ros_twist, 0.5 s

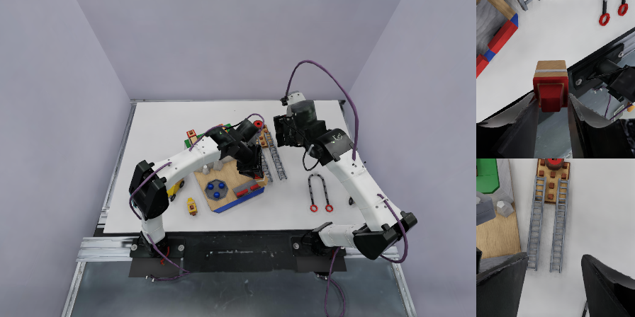R 310 -162 307, 79 19 -59, 28 -96 7, 52. L 223 -71 174, 6 -56 -83, -16 -82 54, 30. Camera -173 14 950, 51 -2 -86, -1 -100 1

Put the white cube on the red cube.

right_twist: {linear: {x: -0.091, y: 0.033, z: -0.050}, angular: {x: -0.35, y: -0.20, z: 0.05}}
right_gripper: {position: 0.052}
left_twist: {linear: {x: 0.021, y: 0.026, z: 0.015}, angular: {x: -0.09, y: 0.18, z: 0.27}}
left_gripper: {position: 0.017}
